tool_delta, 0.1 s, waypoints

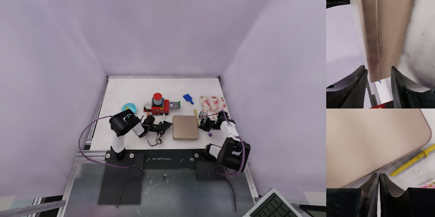R 280 882 367, -65 66 37, 51 2 86, 0. L 59 899 377, 95 30 -3, -30 95 0, 36. Camera 945, 1 86 51, 100 -1 0

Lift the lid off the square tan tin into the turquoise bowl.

R500500500500500500501 L501493510502501500501
